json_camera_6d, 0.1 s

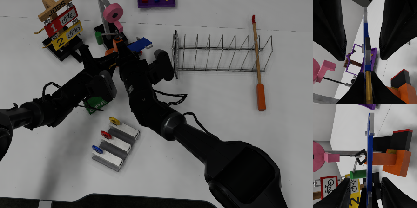R -73 -121 879, -24 -59 77, 29 71 64, 33. L -108 -124 904, 62 -64 45, 28 72 63, 5. Camera 954, 0 -40 -92
{"right": {"position": [-0.073, -0.121, 0.879], "rotation": [0.927, -0.376, 0.002, 0.288, 0.713, 0.639], "gripper": 0.033}, "left": {"position": [-0.108, -0.124, 0.904], "rotation": [0.731, 0.270, -0.627, 0.278, 0.722, 0.634], "gripper": 0.005}}

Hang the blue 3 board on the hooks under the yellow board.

{"right": {"position": [-0.061, -0.096, 0.853], "rotation": [0.925, -0.380, -0.010, 0.299, 0.711, 0.637], "gripper": 0.039}, "left": {"position": [-0.110, -0.122, 0.903], "rotation": [0.727, 0.269, -0.632, 0.286, 0.718, 0.635], "gripper": 0.000}}
